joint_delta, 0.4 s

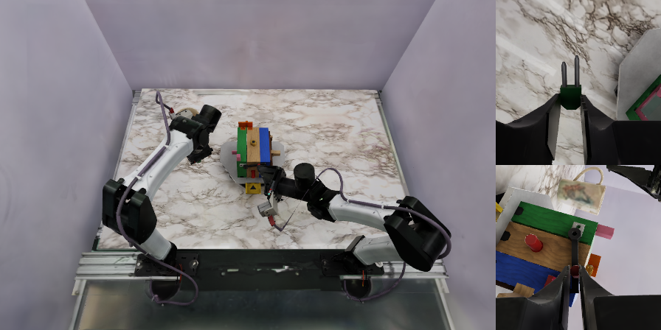R joints 44 77 29 30 -20 -104, 272 -2 153, 40 86 -31, 2 33 94, 10. L joints -25 92 82 -64 -26 -55, 320 210 159, 42 28 -86, 55 -83 0, 21. Camera -162 46 951, 50 -1 -87, -1 -100 1

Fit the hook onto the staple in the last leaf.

R499505502500491493490 L500500500500500500479
